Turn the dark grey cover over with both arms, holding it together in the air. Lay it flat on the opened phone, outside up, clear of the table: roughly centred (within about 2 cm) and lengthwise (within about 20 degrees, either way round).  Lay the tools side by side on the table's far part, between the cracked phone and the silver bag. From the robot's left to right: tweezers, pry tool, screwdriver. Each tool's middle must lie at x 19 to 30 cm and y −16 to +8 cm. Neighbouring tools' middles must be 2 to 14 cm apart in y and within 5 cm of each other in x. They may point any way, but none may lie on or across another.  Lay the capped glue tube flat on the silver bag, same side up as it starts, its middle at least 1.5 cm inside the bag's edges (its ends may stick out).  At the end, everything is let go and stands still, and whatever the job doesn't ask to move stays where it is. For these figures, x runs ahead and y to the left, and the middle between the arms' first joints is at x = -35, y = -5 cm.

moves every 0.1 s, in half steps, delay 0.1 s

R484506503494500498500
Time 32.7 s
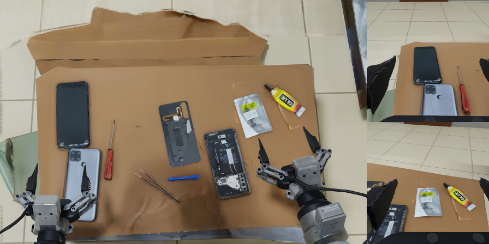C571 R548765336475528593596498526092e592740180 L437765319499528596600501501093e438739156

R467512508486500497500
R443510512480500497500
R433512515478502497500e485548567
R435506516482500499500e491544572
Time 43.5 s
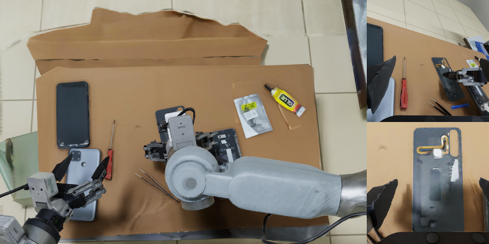C571 R494798342489586549598500521090e591728289 L452764323536536586587453484093e423743168

R500510500500500500495
R500510498
R500514496e501488510
R502512496e499486512
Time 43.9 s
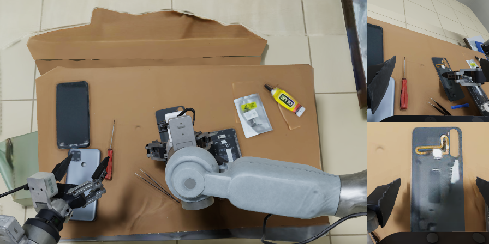C571 R494800342489586549598501521086e591728290 L452764323536536586587453484093e423743168

R504510500
R502514500500498498500
R504512500
R502512498
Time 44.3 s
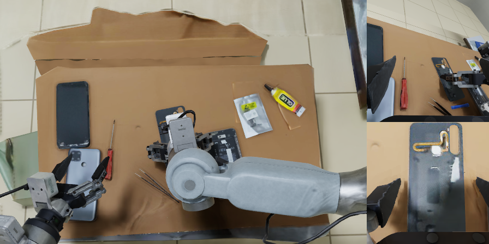C571 R495802342489586550598499522086e591727291 L452764323536536586587453484093e423743168

R500514498
R500512496e497492508
R498508496e497488512
R498504500
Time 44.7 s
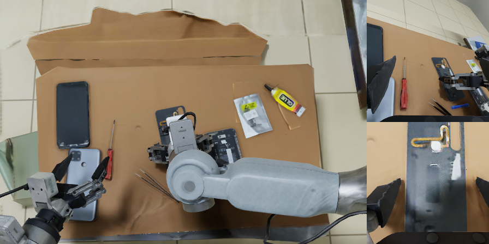C571 R495804342489586550598499522086e591726291 L452764323536536586587453484093e423743168

R500506500
R498506498
R498506498
R500500500
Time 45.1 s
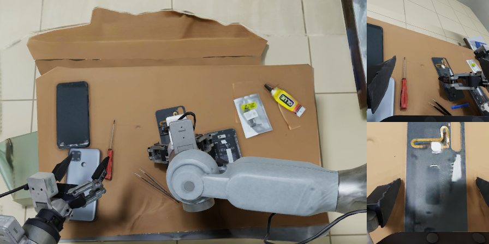C571 R495804343489586550598499522086e591725292 L452764323536536586587453484093e423743168

R500500500
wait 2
R500500500500500500481
R500500500500500500481
R500500498500500500485
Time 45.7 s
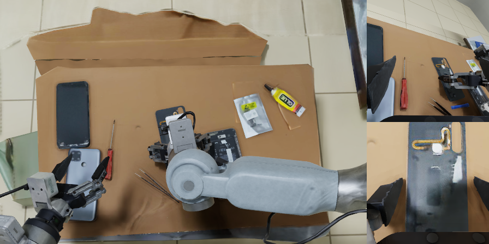C571 R494804343489586550598500522077e591725292 L452764323536536586587453484093e423743168

R504504496500500500494
R504498496500500500494
R502492496498500498494e499486510
R498474496498500500504e499480516
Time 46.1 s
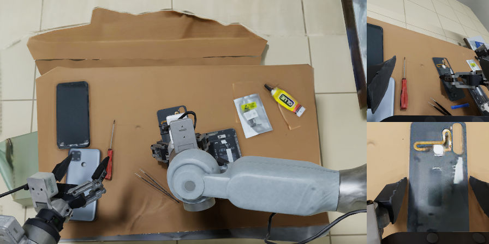C571 R495803343490586549598499522073e591724293 L452764323536536586587453484093e423743168

R496456502
R498470500
R496486502
hold
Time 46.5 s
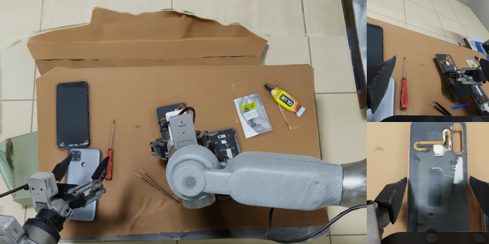C571 R495798343489586549598500522073e592722294 L452764323536536586587453484093e423743168

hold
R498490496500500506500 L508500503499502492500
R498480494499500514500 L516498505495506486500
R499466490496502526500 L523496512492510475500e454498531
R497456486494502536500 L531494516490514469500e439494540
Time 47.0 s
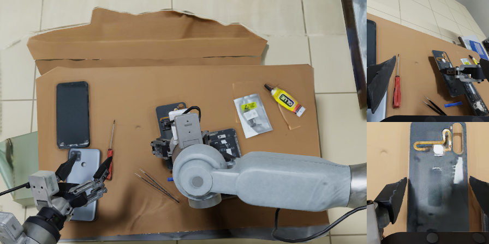C571 R494794342481585548597510522073e598720291 L456763324544534583580442482093e421744171

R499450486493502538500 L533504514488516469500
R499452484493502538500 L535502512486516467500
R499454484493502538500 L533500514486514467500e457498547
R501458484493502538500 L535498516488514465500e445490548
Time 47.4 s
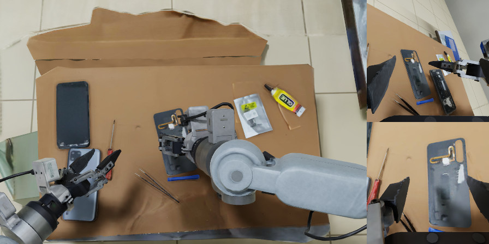C571 R493784339457579544590538519067e610717284 L463762327561528574560423480093e413744179

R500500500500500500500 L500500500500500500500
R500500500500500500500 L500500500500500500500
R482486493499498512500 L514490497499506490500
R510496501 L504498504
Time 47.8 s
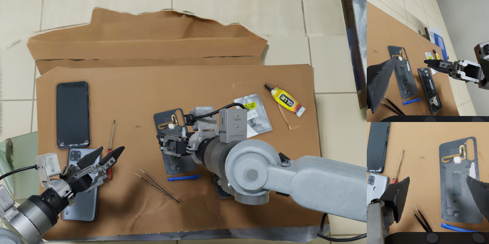C571 R493782339452576544588544519067e615716281 L465761328565525572555419479093e408743182

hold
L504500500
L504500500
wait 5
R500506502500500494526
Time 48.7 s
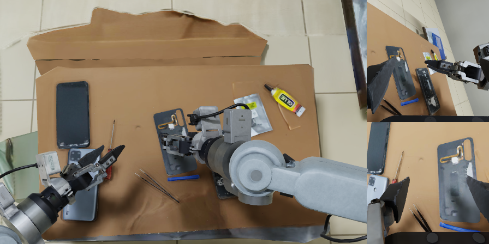C571 R493782338452576544588545519067e615716281 L465762328565525572555419479093e408743183

R500514502501498490526
R496524502503496480519
R500536504504496470506
R492536499504494470500
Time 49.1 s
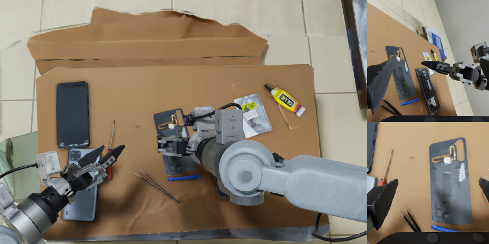C571 R494787339463581545593531521092e610718284 L465762328565525572555419479093e408743183

R496534504506496472500
R498526502503498480500
R498522502501498484500
R500520504503498484500
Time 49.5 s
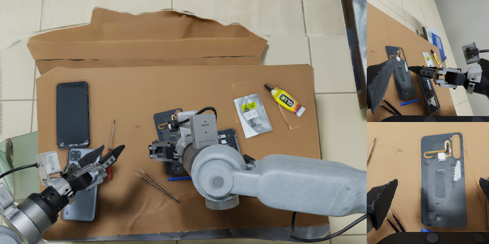C571 R494792339475585547596515523092e601720290 L465762328565525572555419479093e408743183

R498518502503496486500
R498516500501496486500
R500512502501498488500
R498514502503498490500
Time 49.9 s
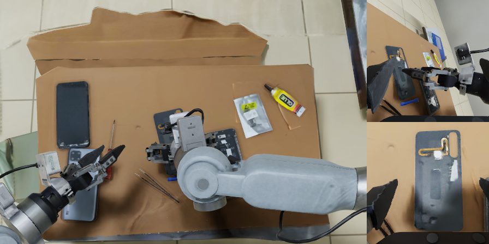C571 R493795340483586548597506524092e596721293 L465762328565525572555419479093e408743183

R500516500503498488500
R500512500501498492500
R498504502
Re495490508
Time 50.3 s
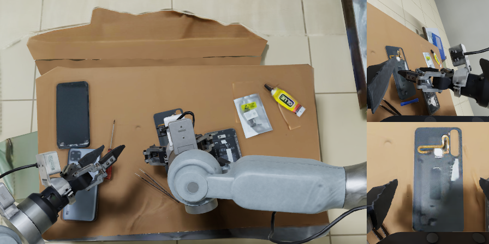C571 R493797340486586549597501525092e592722294 L465762328565525572555419479093e408743183

Re495490508
hold
hold
hold
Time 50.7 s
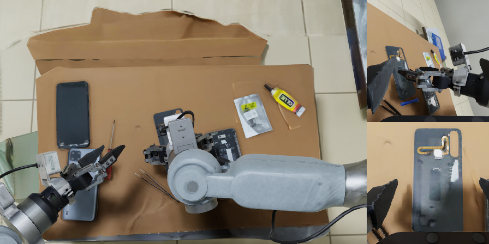C571 R493797340487586549597501525092e592721295 L465762328565525572555419479093e408743183

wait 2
R500508500500502500489
R500512500500502498489
R500512498500500498492
R500512498
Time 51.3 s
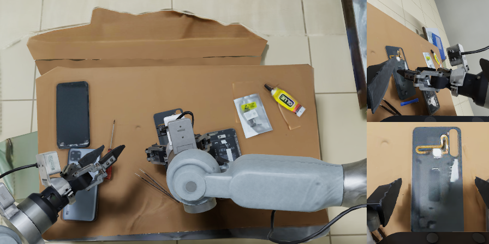C571 R493798340488586549597500525082e592721295 L465762328565525572555419479093e408743183

R500514498e498492506
R500512498e497488510
R500508500
R500512500
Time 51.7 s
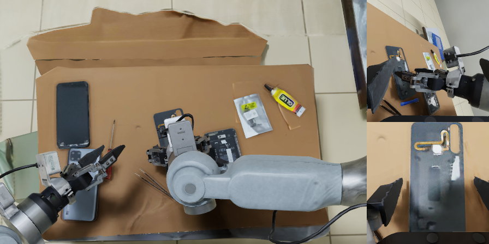C571 R494801340488586549597500525082e591720296 L465762328565525572555419479093e408743183

R500510500
R500512498
R498514498
R498512498e493494508
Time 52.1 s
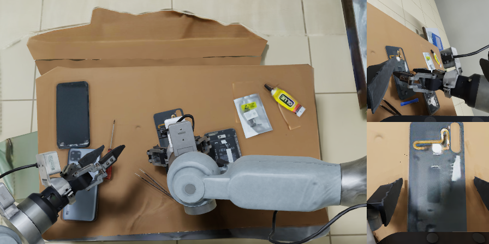C571 R494803340488586549597500525082e591720296 L465762328565525572555419479093e408743183

R500508498e493490510
R500502502
R500504500
R498504500
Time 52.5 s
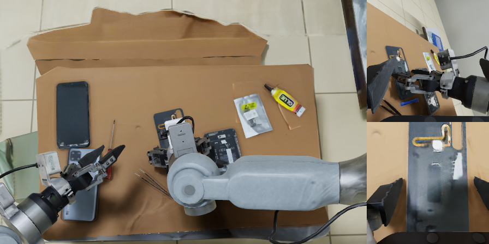C571 R494804340488586549597500525082e591719297 L465762328565525572555419479093e408743183

R500500500
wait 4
R500504502
hold
hold
hold
R500506502
R500506502
R500506500
R500506498
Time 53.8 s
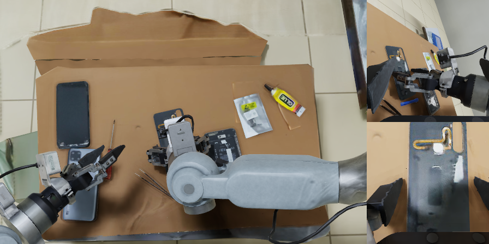C571 R493804341487586549597500525082e591719297 L465762328565525572555419479093e408743183

R502504498
R502504496
R502504496
R500504498
R500506498
R500508500
R500500500
R500500500
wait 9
R500502500502500498500
hold
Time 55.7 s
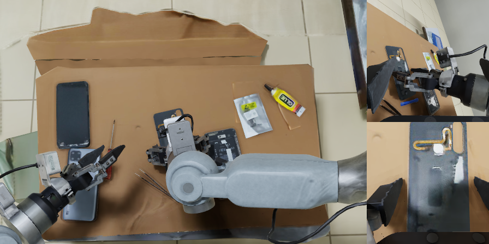C571 R493804341488586549597499525082e590719297 L465762328565525572555419479093e408743183

R500500500
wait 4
R500502500
R500502502500500502492
R500504502500500502492
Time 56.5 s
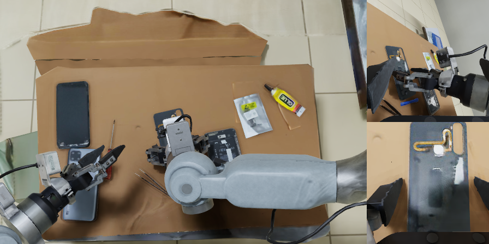C571 R493804342488586550597500525080e590719297 L465762328565525572555419479093e408743183

R502504502500500500487
R502504500500500500490
R502506498498500500493e498490506
R502506498498500500495e498492506
